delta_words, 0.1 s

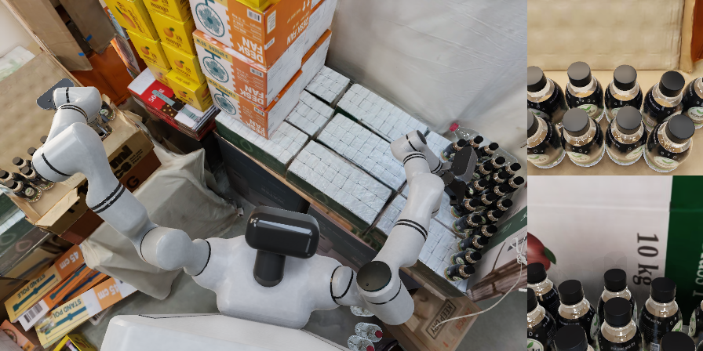R 650 994 324, 74 57 -36, -44 0 -90, 50. L -519 887 526, -31 90 30, 65 -3 76, 25. Camera 1073, 0 92 39, 100 0 0

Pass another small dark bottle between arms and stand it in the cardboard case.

R right 3 down 2 near 2 tipaway 0 close 1 L right 1 down 9 near 1 tipright 1 close 25
